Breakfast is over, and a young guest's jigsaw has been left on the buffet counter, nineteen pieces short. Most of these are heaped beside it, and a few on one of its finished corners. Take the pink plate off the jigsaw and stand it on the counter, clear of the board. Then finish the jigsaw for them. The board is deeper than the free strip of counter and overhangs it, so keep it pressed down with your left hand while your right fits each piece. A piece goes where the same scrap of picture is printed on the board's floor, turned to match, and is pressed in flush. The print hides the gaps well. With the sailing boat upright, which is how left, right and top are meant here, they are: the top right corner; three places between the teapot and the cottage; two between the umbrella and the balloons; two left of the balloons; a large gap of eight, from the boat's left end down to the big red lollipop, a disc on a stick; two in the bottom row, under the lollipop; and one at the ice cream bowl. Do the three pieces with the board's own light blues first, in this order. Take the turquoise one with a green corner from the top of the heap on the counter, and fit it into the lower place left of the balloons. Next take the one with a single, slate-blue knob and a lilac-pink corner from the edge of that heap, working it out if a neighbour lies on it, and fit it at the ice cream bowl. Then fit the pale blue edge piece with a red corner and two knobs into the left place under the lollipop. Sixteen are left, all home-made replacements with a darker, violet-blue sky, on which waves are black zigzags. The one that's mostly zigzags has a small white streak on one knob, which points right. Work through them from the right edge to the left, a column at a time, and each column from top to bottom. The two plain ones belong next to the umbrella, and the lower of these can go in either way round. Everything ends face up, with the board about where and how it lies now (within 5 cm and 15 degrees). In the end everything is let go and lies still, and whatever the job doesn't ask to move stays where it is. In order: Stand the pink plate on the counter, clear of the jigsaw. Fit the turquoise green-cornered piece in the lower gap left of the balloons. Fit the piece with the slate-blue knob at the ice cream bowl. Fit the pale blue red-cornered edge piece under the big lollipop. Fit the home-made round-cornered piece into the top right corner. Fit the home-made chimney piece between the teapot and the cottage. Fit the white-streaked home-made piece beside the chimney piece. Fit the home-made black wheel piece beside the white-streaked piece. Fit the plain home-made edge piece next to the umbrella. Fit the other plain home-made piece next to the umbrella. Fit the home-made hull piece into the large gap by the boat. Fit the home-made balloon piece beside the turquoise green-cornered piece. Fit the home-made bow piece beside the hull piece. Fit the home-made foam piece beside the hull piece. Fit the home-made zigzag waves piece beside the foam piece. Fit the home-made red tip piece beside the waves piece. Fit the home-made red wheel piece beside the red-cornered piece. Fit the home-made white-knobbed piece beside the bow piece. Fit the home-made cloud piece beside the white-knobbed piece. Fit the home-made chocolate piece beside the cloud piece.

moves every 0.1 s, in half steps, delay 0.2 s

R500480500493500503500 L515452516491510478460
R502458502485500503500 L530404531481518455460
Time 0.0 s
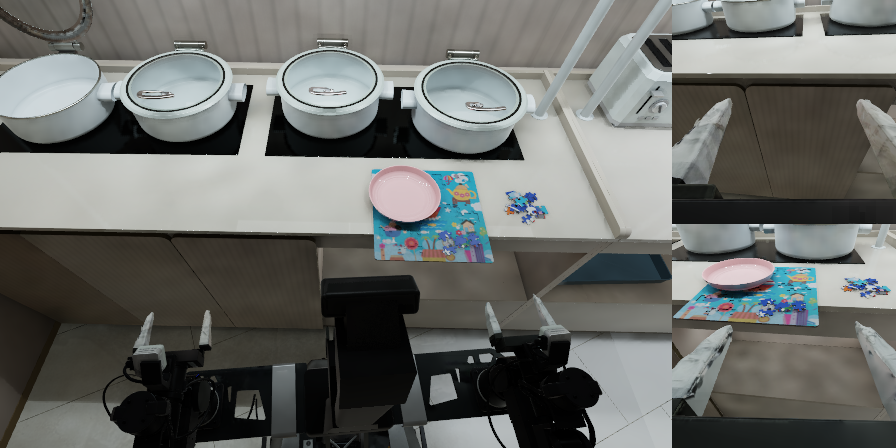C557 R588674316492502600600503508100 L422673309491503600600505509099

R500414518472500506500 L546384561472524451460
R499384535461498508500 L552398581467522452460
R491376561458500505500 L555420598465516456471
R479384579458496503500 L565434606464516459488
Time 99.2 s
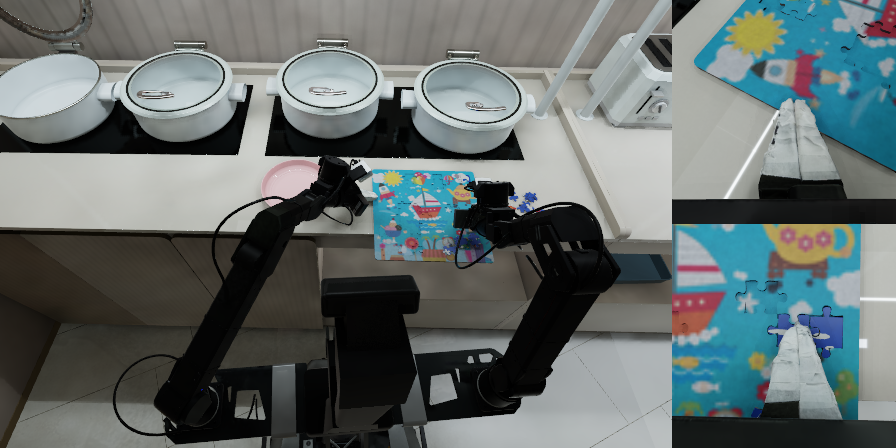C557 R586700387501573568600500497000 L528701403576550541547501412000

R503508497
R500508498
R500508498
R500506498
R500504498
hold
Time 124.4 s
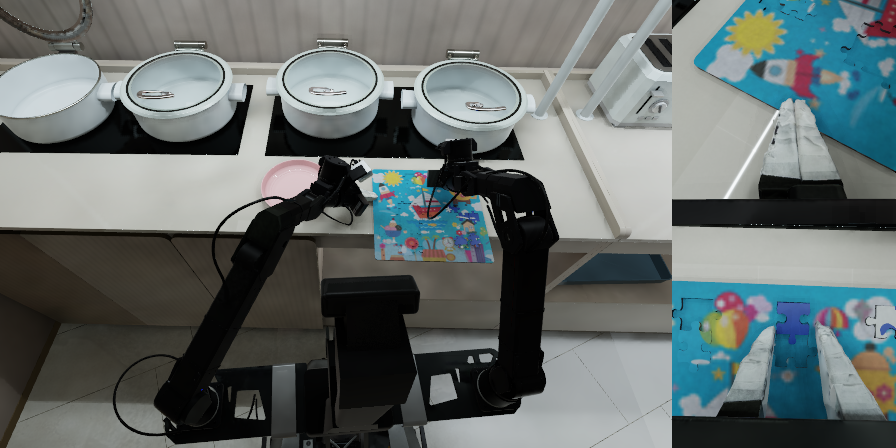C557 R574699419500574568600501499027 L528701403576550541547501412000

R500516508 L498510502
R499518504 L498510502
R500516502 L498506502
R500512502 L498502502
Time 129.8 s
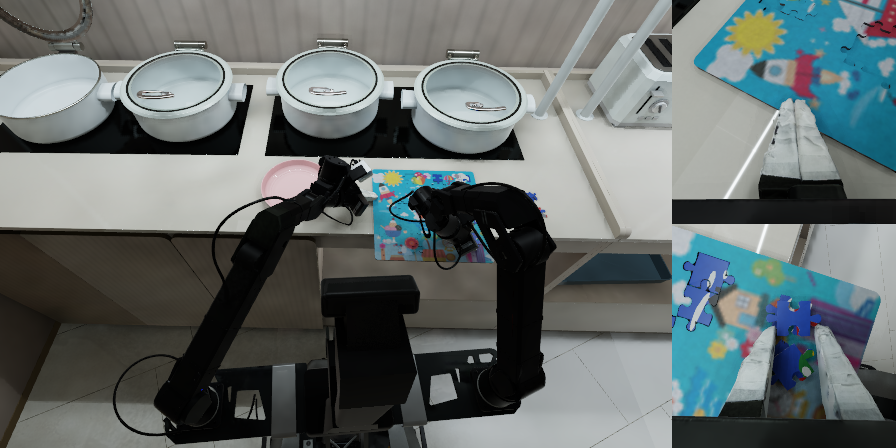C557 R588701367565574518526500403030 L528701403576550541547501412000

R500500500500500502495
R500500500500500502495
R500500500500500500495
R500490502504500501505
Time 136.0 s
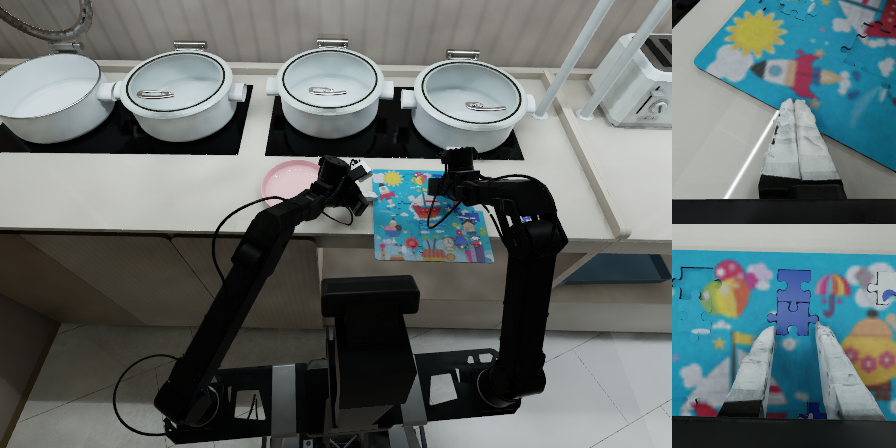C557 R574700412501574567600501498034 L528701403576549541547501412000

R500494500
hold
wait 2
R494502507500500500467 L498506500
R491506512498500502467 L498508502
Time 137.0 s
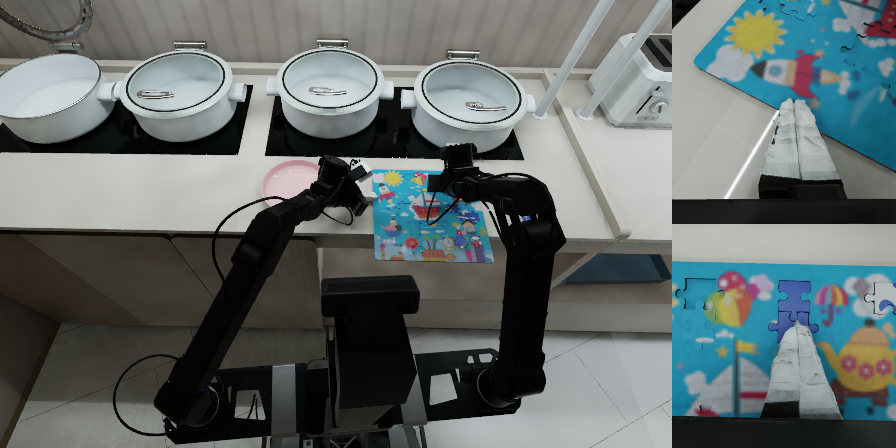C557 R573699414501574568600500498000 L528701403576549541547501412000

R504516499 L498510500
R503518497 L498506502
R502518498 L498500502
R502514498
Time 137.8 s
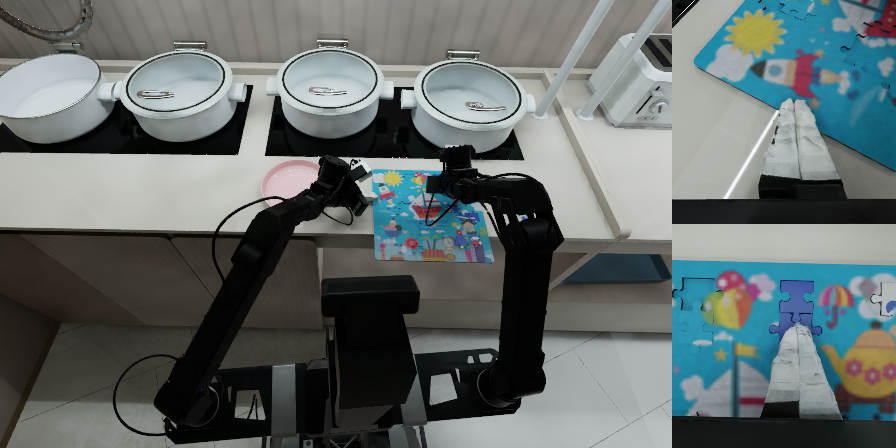C557 R573700414501573568600501498000 L528701403576550541547501412000

R502508498
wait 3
R500492500
R500484500502500500500
R500476500
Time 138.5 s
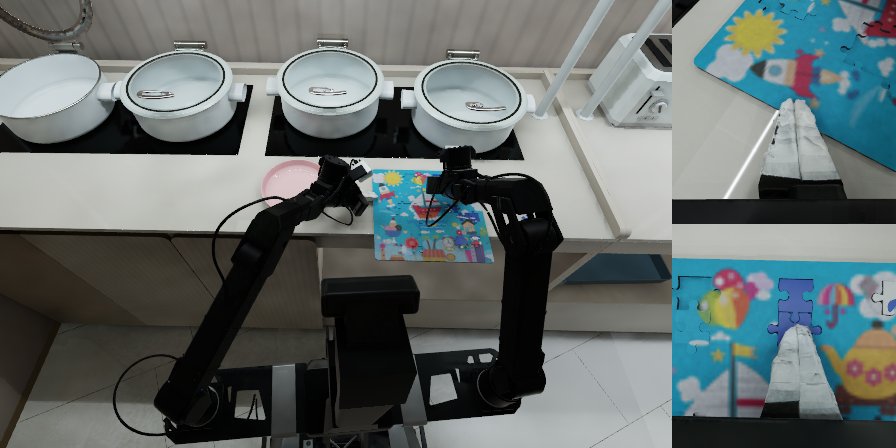C557 R573701414501574568600501498000 L528701403576550541547501412000

R500472500498500500500
R545460479500518500533
R591450458504534501533
R619456442504538499523
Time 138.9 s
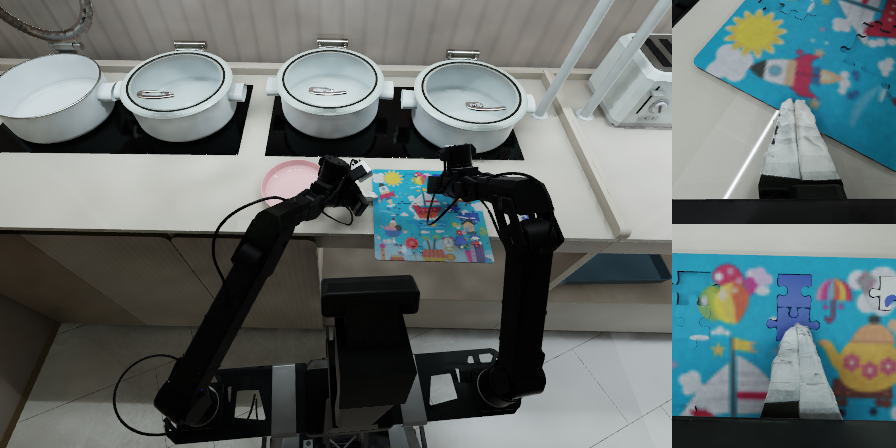C557 R574700413502575566600500496005 L528701403576550541547501412000

R620470438502536498505
R620486436500534500500
R622492436500534500500
R608502445502536500500
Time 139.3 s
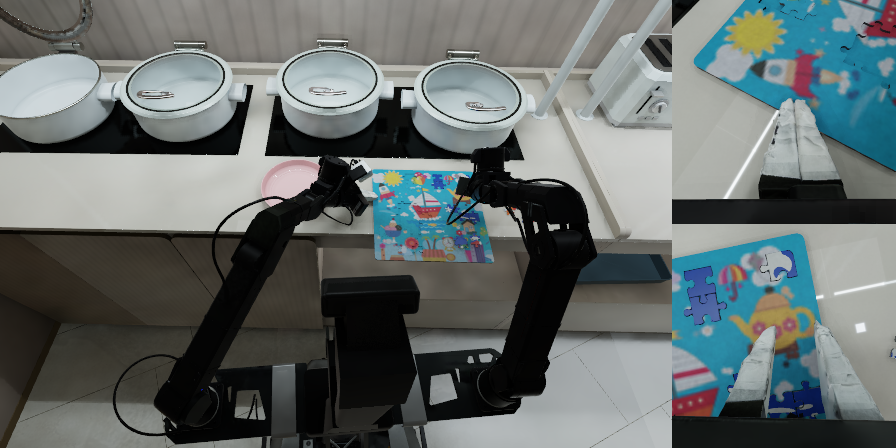C557 R596694403518575564596500472032 L528701403576550541547501412000

R590512454502536500500
R551518472500520500500
R523516487500506498500
R509510498
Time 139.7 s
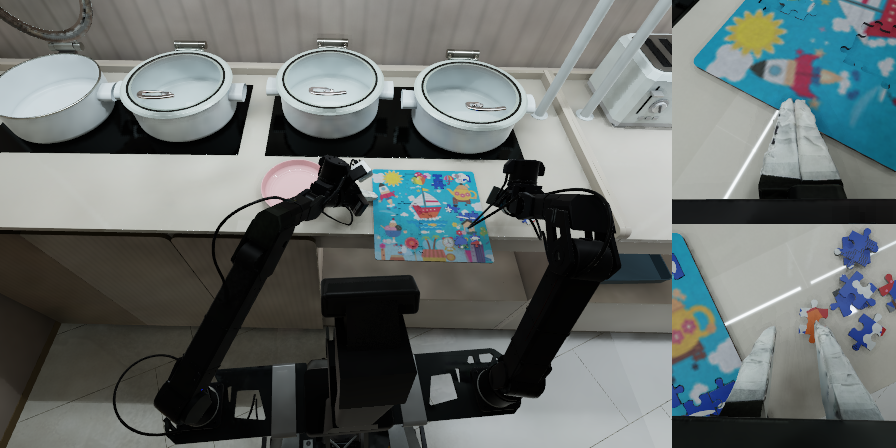C557 R616696393532575558587501451032 L528701403576550541547501412000

R505510497
R502506498
hold
hold
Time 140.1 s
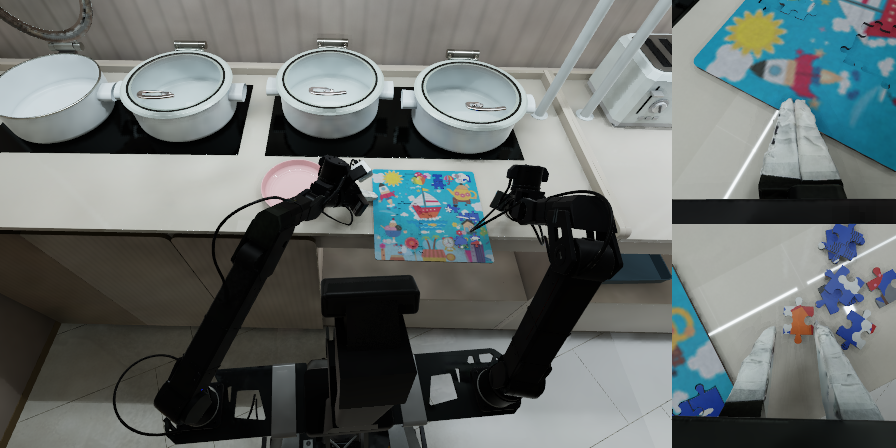C557 R618698392533574558586501450032 L528701403576550541547501412000

hold
R502504500
R504510499
R507516497
R507516497
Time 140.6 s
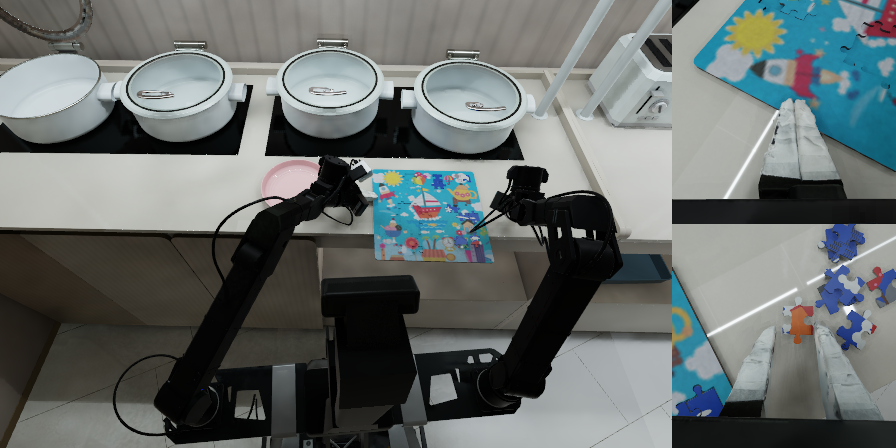C557 R618698392534574558586501450032 L528701403576550541547501412000

R505512497
R502510498
R500512500
R500508500
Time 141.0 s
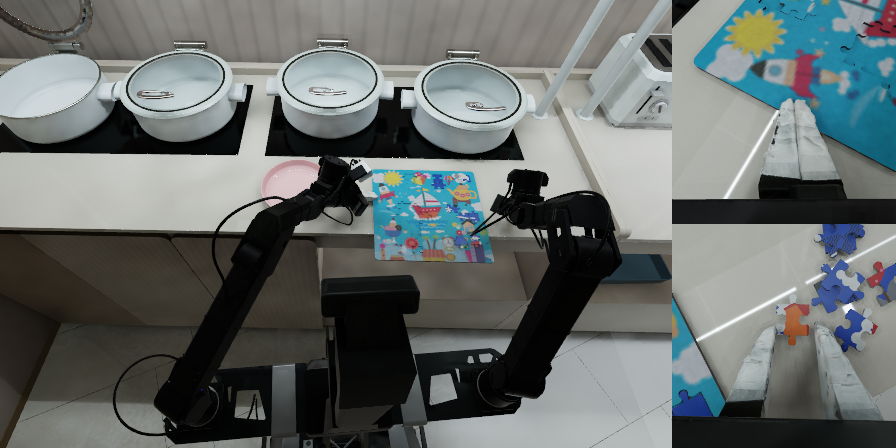C557 R619701392534574558586500449032 L528701403576550541547501412000

R498504500
hold
hold
R498500500
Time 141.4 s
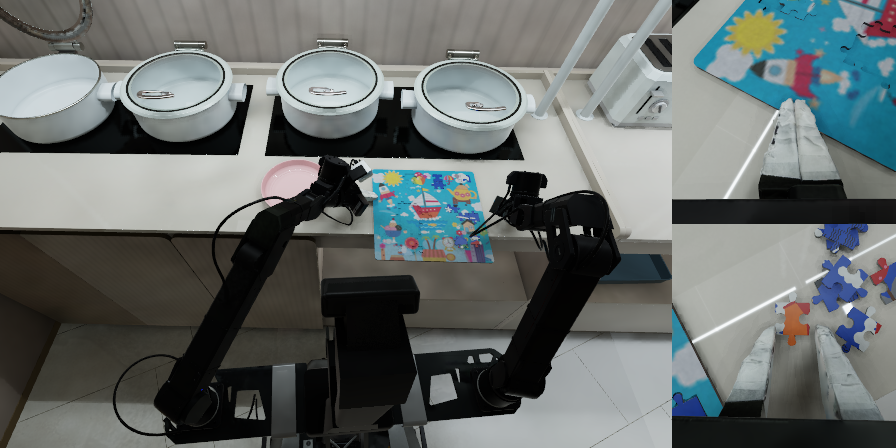C557 R619702392534574558586500449032 L528701403576550541547501412000

hold
R500500500500500500487
R500500500500500500487
R500500500500500500492
R500500500500500500494
R500500500500500500494
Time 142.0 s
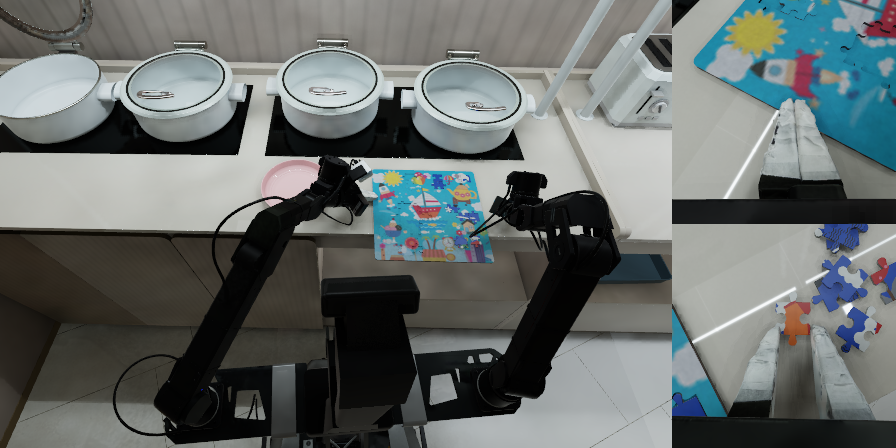C557 R619702392534574558586500449026 L528701403576550541547501412000

R500500500500500500494
R500490500502500500504
R500482502506500499500
R500472502502500500500
R500466500498500502500
R499472504
R501482506
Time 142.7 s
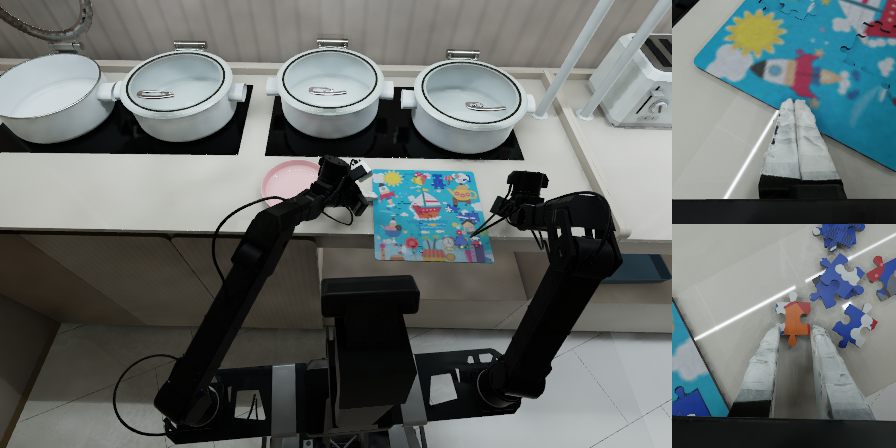C557 R619701391533575557586500450026 L528701403576550541547501412000

R502494502
R500494502
R500494502
R502494502
R502494502
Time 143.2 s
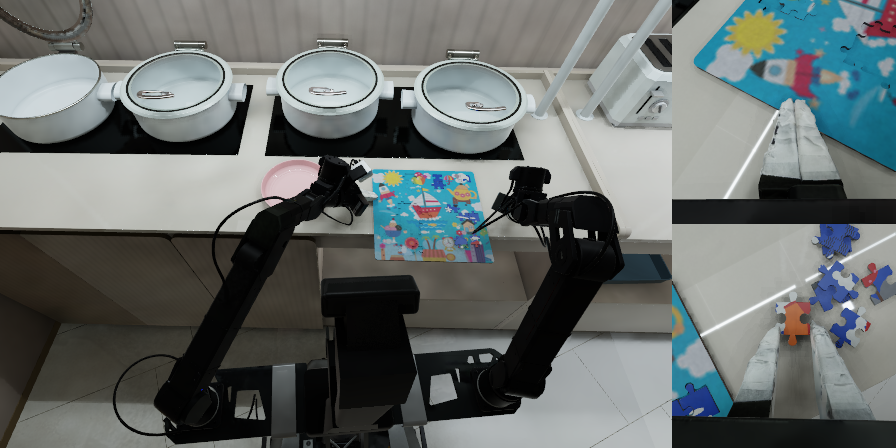C557 R619699391533575557586500450026 L528701403576550541547501412000

hold
hold
hold
hold
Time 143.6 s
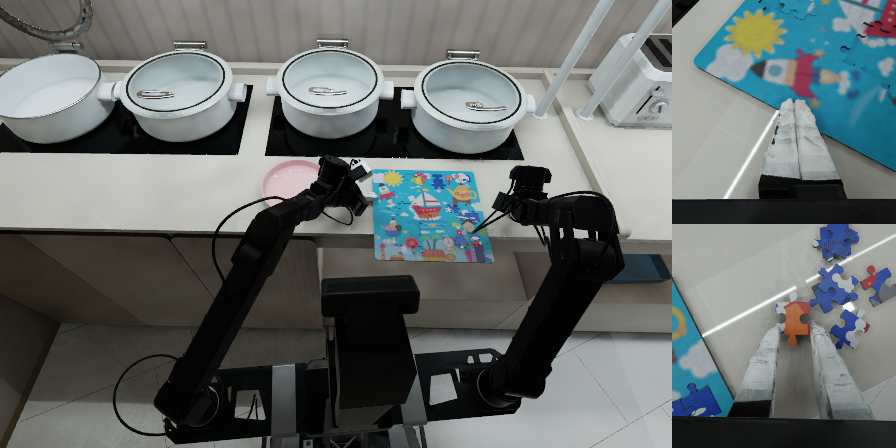C557 R619698391533575558586500450026 L528701403576550541547501412000

R494498499500490500500
R488498499500480500500
R472494498500460498500
R459496493500444500500
R449492491500442500500
R447492491500442500500
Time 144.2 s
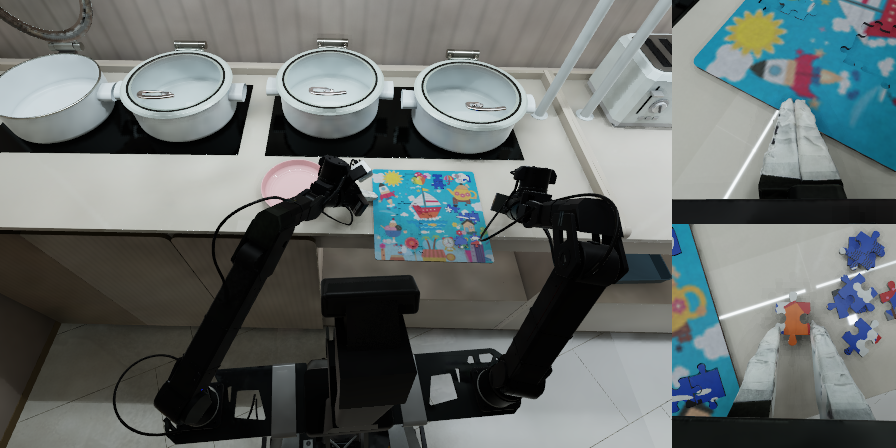C557 R614696392519574564596500471026 L528701403576550541547501412000

R436494492500440500500
R436498492498440500500
R432498494498440500500
R429494497500440500500
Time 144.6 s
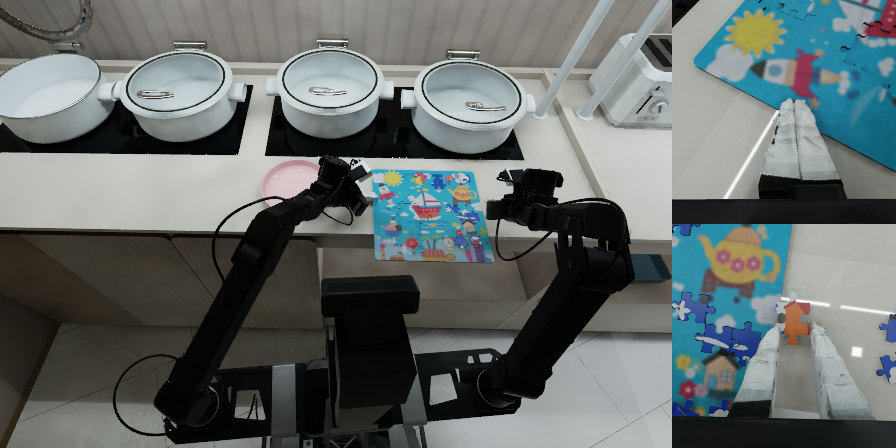C557 R602695390490574566599500515026 L528701403576550541547501412000

R427500499498440500500
R425504498498438502500
R427506499498438502500
R429506499498438500500
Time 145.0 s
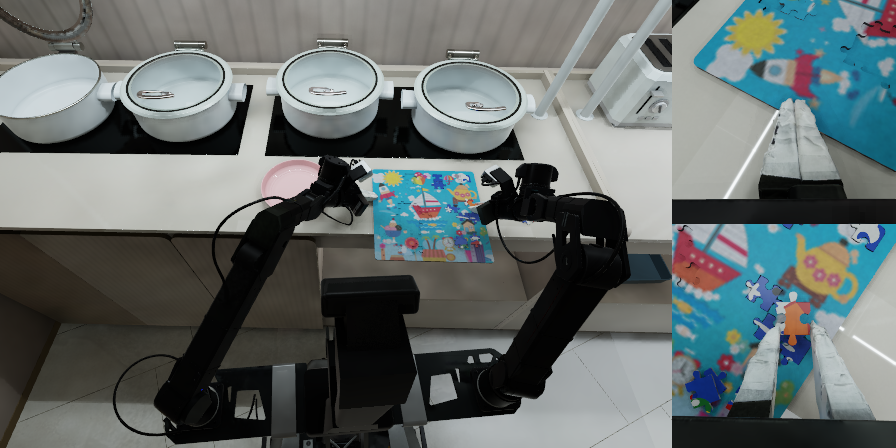C557 R588693389463574556583499556026 L528701403576550541547501412000

R431508499498438500500
R433510500498438500500
R440512501496440499500
R445514500496440501500
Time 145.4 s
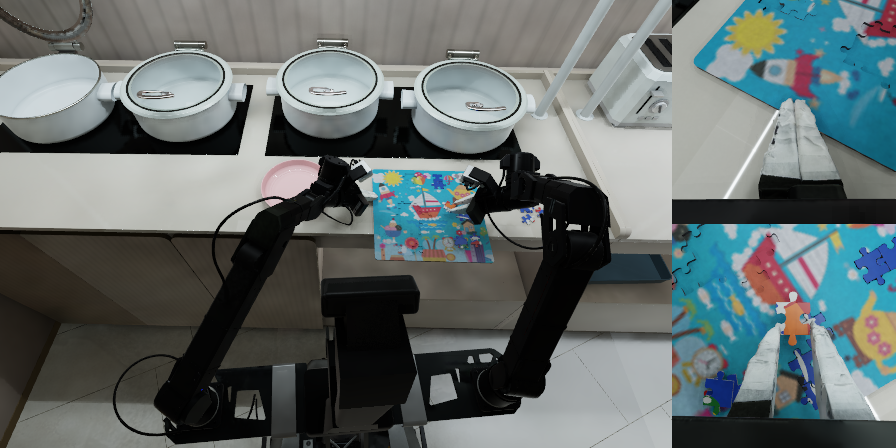C557 R575693388442574535550499587026 L528701403576550541547501412000

R456516503498446502500
R467518503498454500500
R477520503498474500500
R483522503498492500500
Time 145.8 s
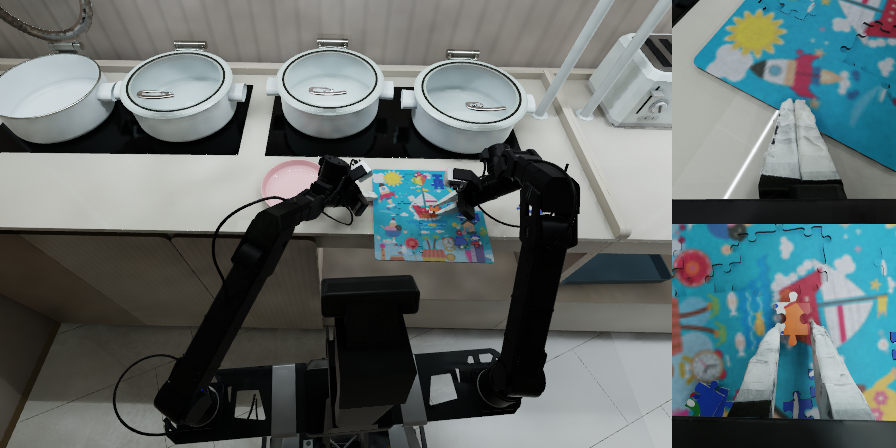C557 R566695387434574508512499599026 L528701403576550541547501412000

R488520499
R489518496
R491512496
R495506495
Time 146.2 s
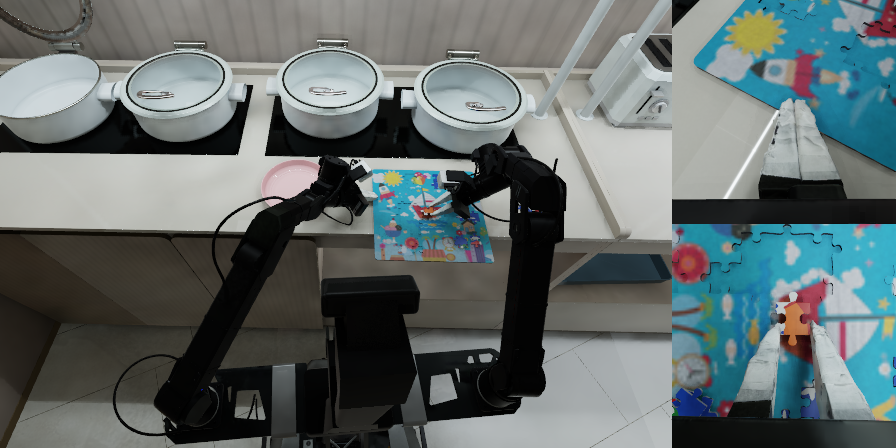C557 R563698388433575504504499600026 L528701403576550541547501412000

R497504497
R497504497
R497504497
R497504497
R496502499
hold
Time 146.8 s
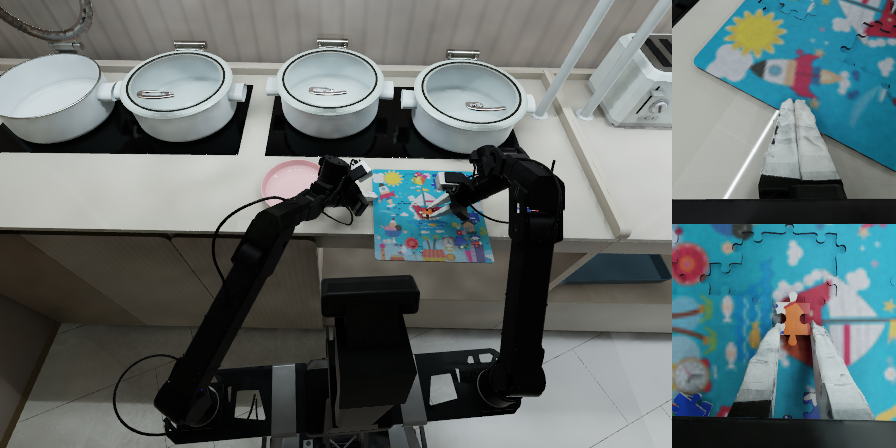C557 R563699387433575503504499600026 L528701403576550541547501412000

hold
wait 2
R498502498 L498506502
R495504495 L498510502
R493508494 L498510502
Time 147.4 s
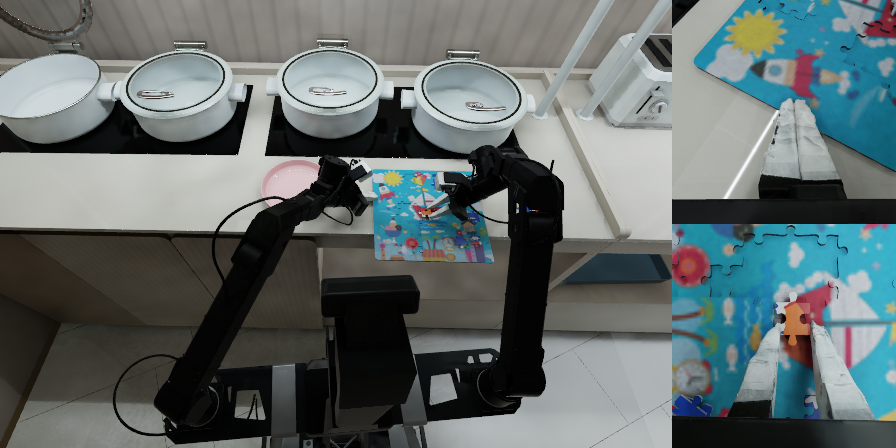C557 R562699387433575503504500600026 L528701403576550541547501412000

R493508496 L500510500
R496508499 L498510502
R498506500 L498510502
R500504500500500500514 L498510502
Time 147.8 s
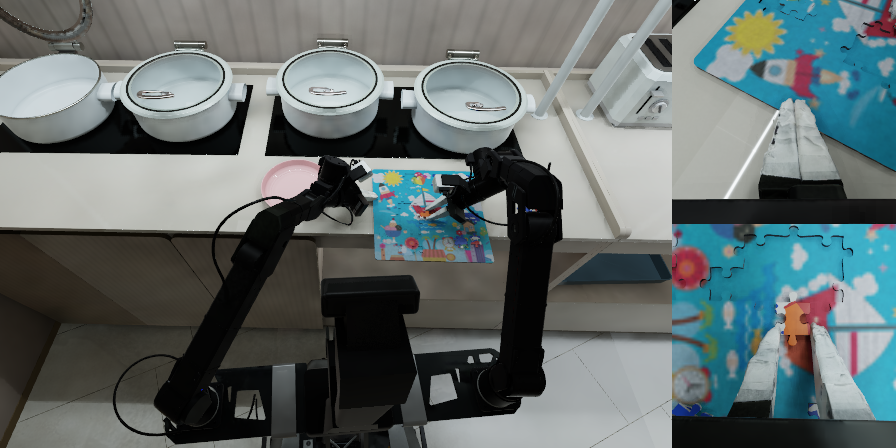C557 R561701387433574503504500600026 L528701403576549541547501412000

R500502500500500500508 L498510502
L498510502
L498510502
L498510502
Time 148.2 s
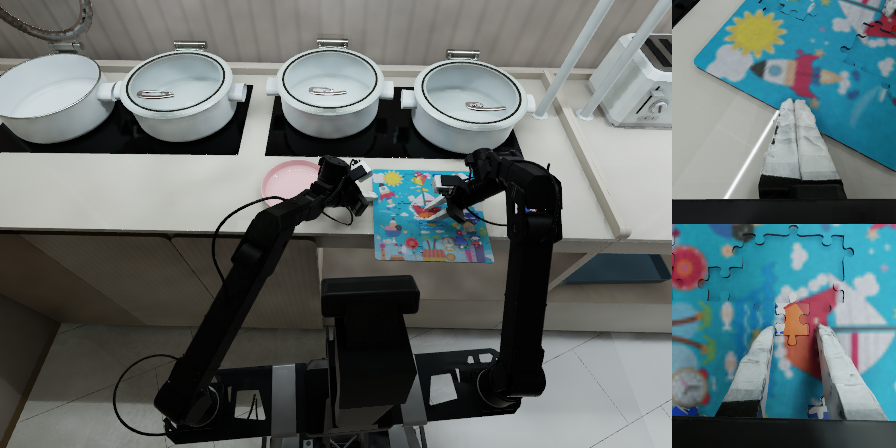C557 R561701387433574503504499600035 L528701403576549541547501412000

L498510502
L498510502
R500494500 L498508502
R500488500504500501500 L498504502
R500484500 L498502502
R502484500
R502490502
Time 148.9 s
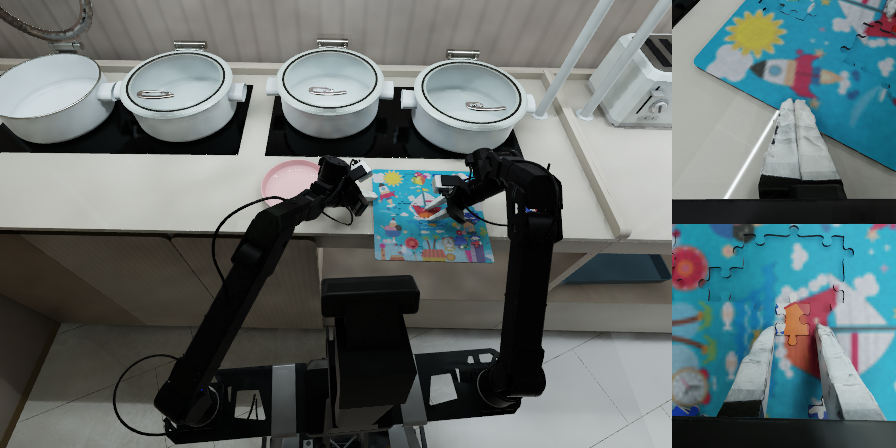C557 R561701387433574503504499600034 L528701403576550541547501412000

R502496502
R502496502
hold
hold
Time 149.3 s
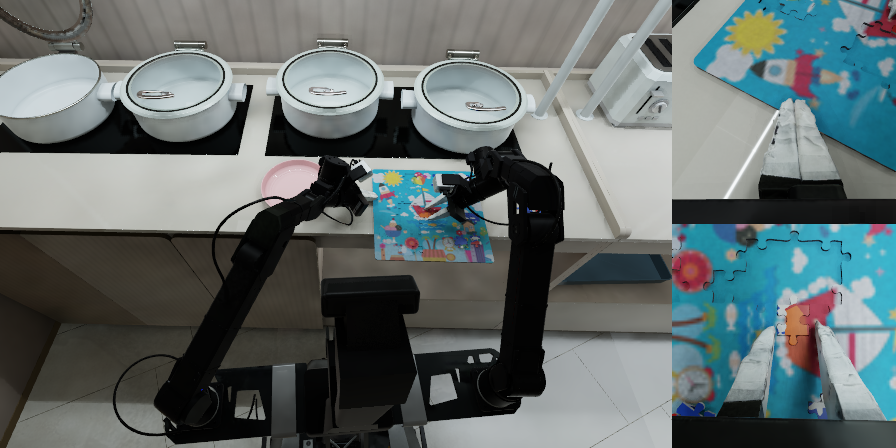C557 R561699386433574504504499600034 L528701403576550541547501412000

R494502501500500500466 L498506502
R488504499498500500466 L498508502
R484504497496500499481 L498510500
R488510497 L498510502
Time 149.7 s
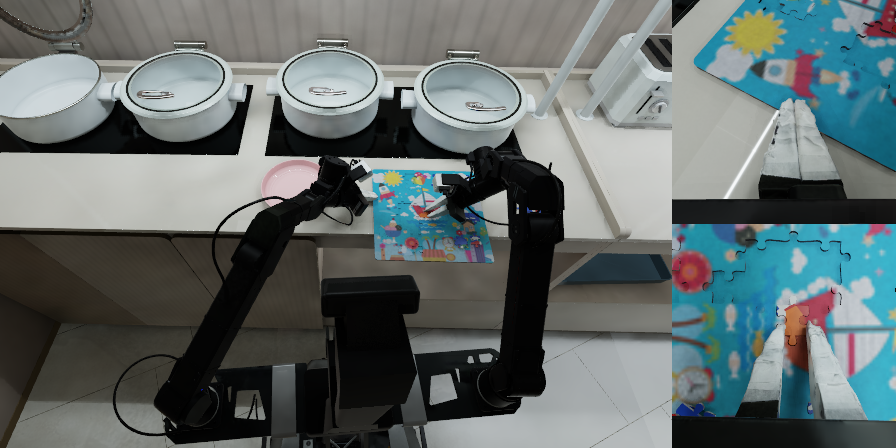C557 R560699387433574504504499600010 L528701403576550541547501412000

R494514499 L498510502
R498516500 L498506502
R498516498 L498500502
R498512498
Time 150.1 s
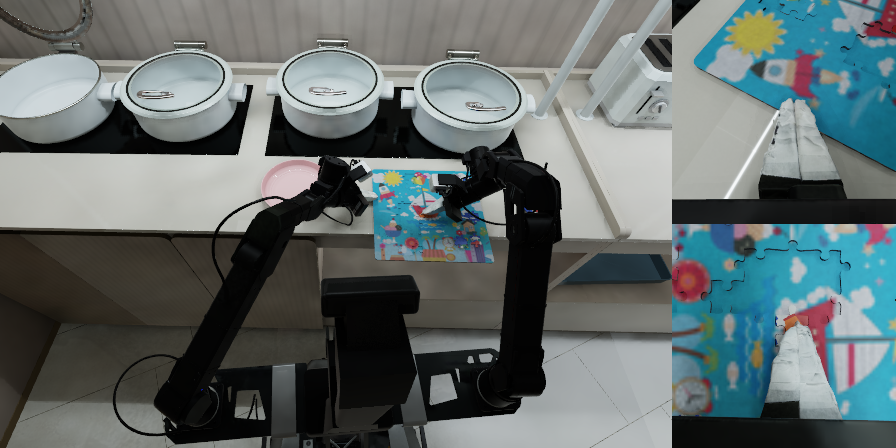C557 R559700387433574504504499600000 L528701403577549541547501412000

R500508498
R498504498
R498504498
R498504498
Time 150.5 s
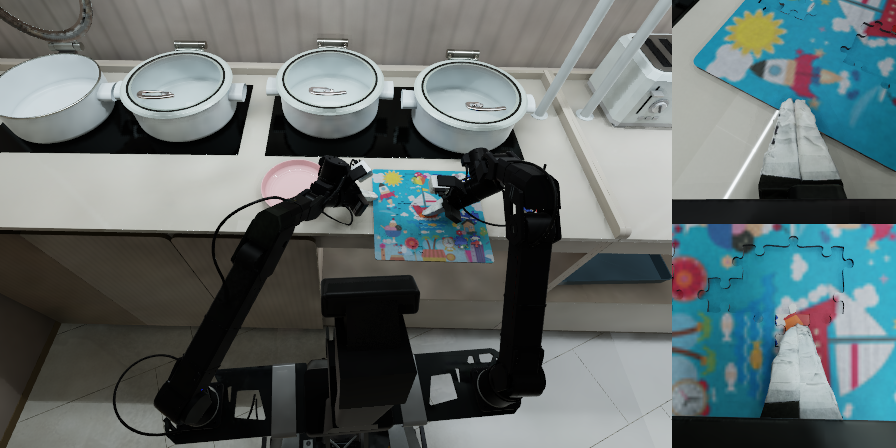C557 R559701387433574503504499600000 L528701403576550541547501412000

R498504498
R500504498
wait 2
R500494500502500500500
R500486500504500501500
R500476500
R500470500498500500500
R509468496500526500533
R516470493502552500533
R522472476504558501523
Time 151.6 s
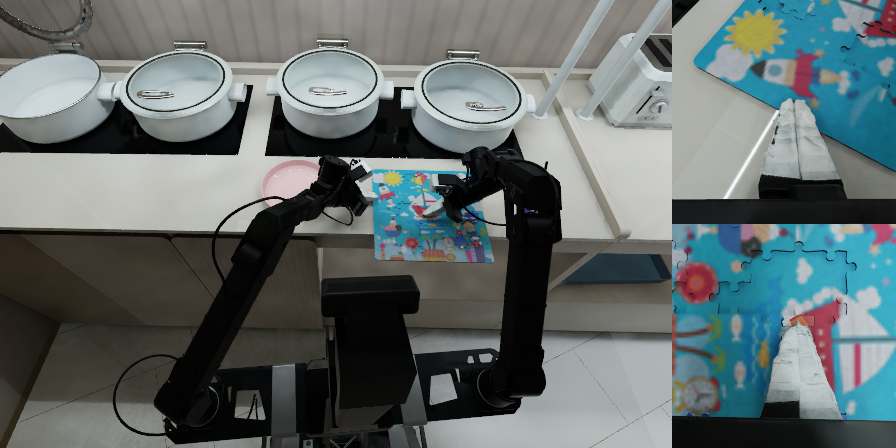C557 R559699386433574504508501600005 L528701403576550541547501412000

R524474472506558499505
R527480469502560498500
R528480467502560500500
R527480469504558499500
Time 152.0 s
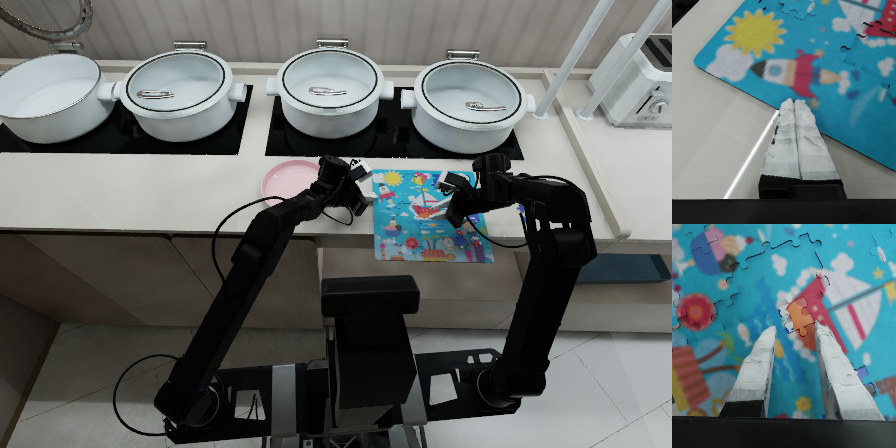C557 R563695384441575532549501587032 L528701403576550541547501412000

R528484467504558499500
R526486467504558499500
R526486467504558499500
R523488468504556501500
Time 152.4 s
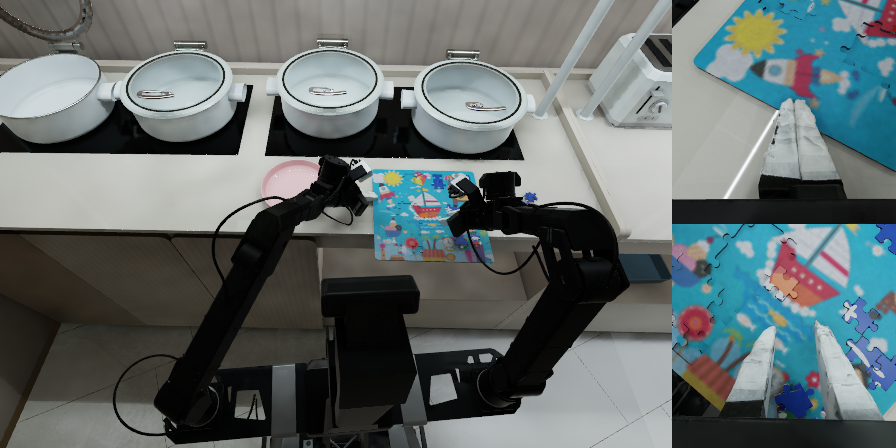C557 R569693379462575554583501556032 L528701403576550541547501412000

R525488469502556500500
R523492470502558500500
R518494473502558498500
R514498472502556498500
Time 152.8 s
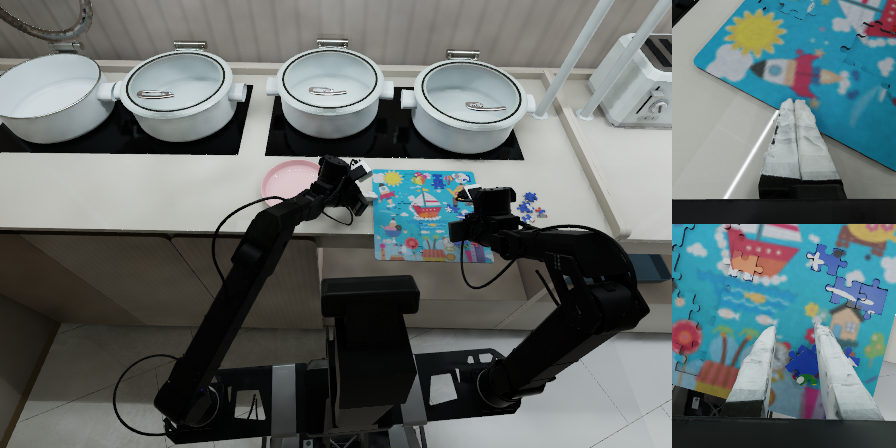C557 R576692373490575565599501515032 L528701403576550541547501412000

R514500474502556500500
R511502478500556500500
R508504481500556500500
R500506490500548498500
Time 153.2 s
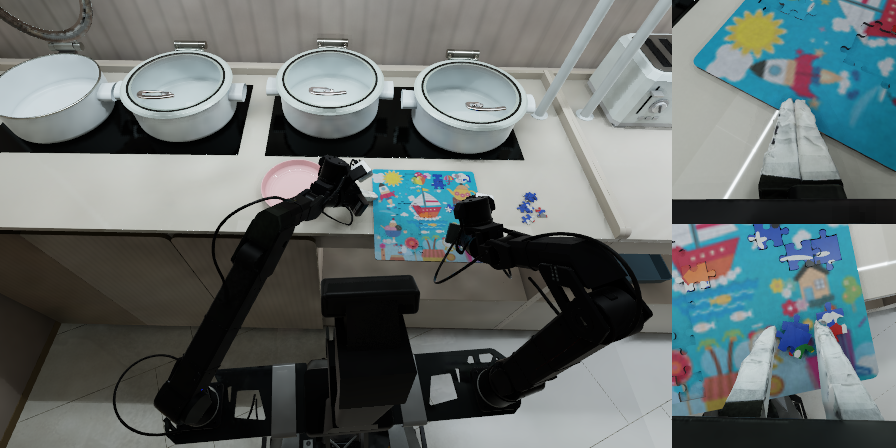C557 R581692367520575564595501469032 L528701403576550541547501412000

R497506493498540498500
R492510498498520500500
R488512499
R490510498
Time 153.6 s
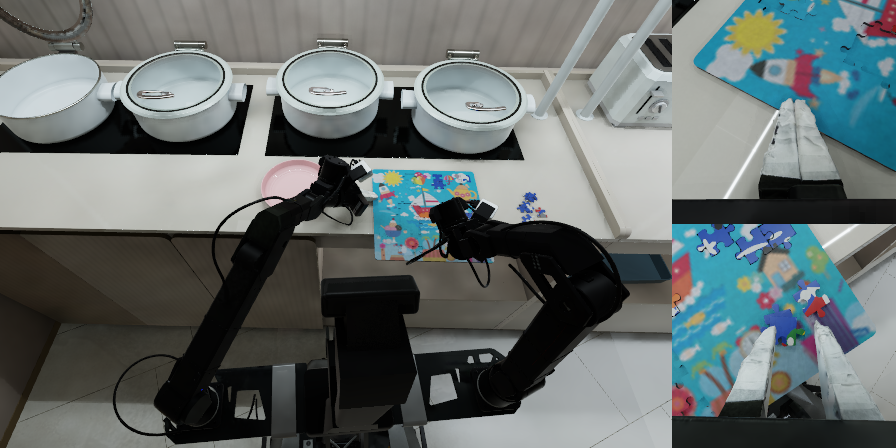C557 R582694364540575553580500440032 L528701403576550541547501412000

R492510498
R496506499
hold
hold
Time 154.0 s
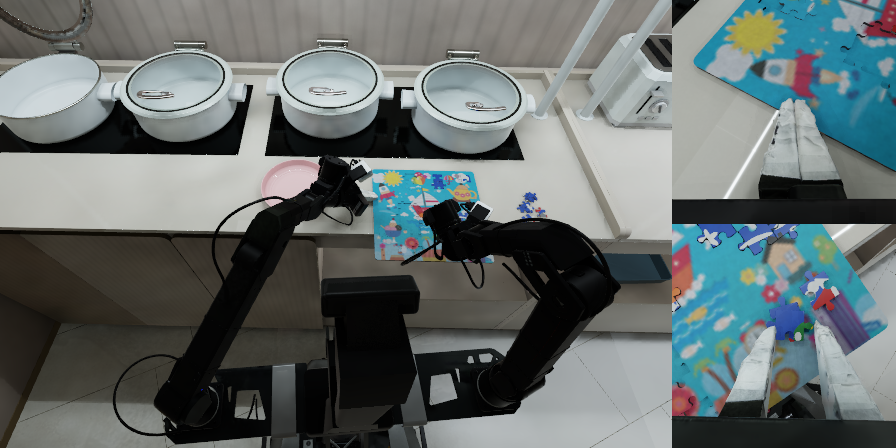C557 R580696364540575553579500439032 L528701403576550541547501412000

hold
R498506500
R496512499502502500500
R497516497
R497516497
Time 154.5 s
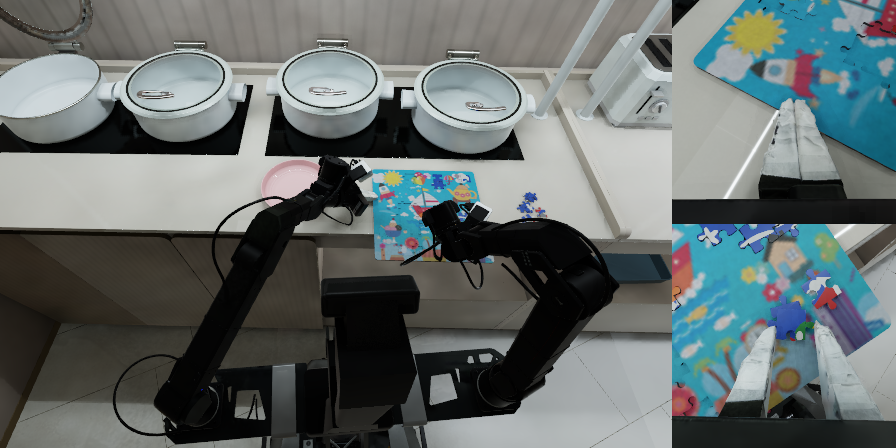C557 R580697364540575553579501439032 L528701403576550541547501412000

R498510500
R498510500
R500512500
R500508498
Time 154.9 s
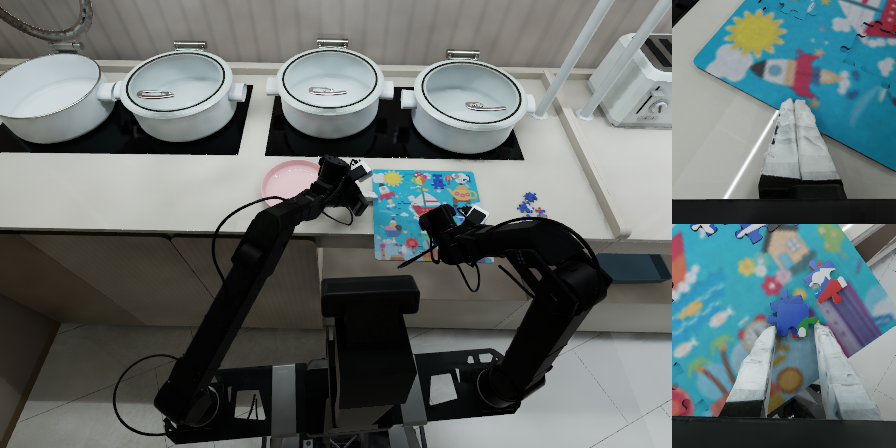C557 R579700364541574553579501438032 L528701403576550541547501412000

R500504498
hold
hold
R500500500500500500487
